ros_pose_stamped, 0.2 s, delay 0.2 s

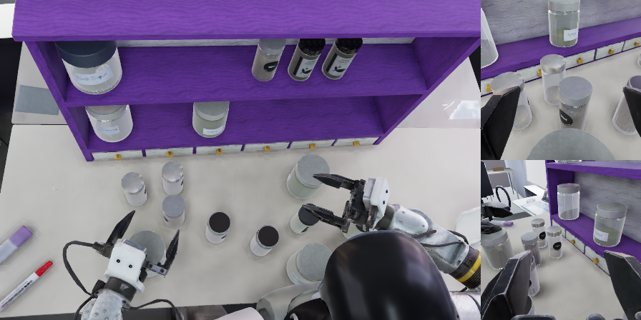R 220 -43 201, 47 87 -12, 88 -48 -2, 56. L 200 233 138, 87 -46 -16, -47 -88 0, 81. Camera 13 201 859, 38 -17 -91, -12 -98 13
right_pose: {position: {x: 0.2204, y: -0.0429, z: 0.2013}, orientation: {x: -0.648, y: -0.377, z: -0.565, w: 0.346}}
right_gripper: {position: 0.0556}
left_pose: {position: {x: 0.2004, y: 0.2332, z: 0.1381}, orientation: {x: 0.740, y: -0.183, z: 0.627, w: 0.158}}
left_gripper: {position: 0.0808}

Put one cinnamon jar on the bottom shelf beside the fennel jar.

right_pose: {position: {x: 0.1689, y: -0.0761, z: 0.1858}, orientation: {x: -0.620, y: -0.436, z: -0.532, w: 0.378}}
right_gripper: {position: 0.0561}
left_pose: {position: {x: 0.1602, y: 0.2565, z: 0.1178}, orientation: {x: 0.736, y: -0.208, z: 0.620, w: 0.175}}
left_gripper: {position: 0.0812}
